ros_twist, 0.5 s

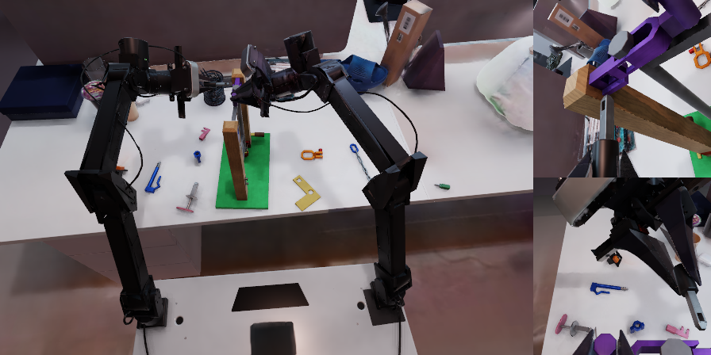R 414 47 330, 10 94 -33, 99 -11 0, 12. L 489 116 306, 27 -89 -37, -73 6 -68, 15. Camera -145 8 863, 52 -3 -85, -8 -100 -2

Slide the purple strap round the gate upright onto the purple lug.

right_twist: {linear: {x: 0.006, y: 0.000, z: 0.000}, angular: {x: 0.00, y: 0.00, z: 0.00}}
right_gripper: {position: 0.000}
left_twist: {linear: {x: 0.000, y: 0.000, z: 0.000}, angular: {x: 0.00, y: 0.00, z: 0.00}}
left_gripper: {position: 0.000}
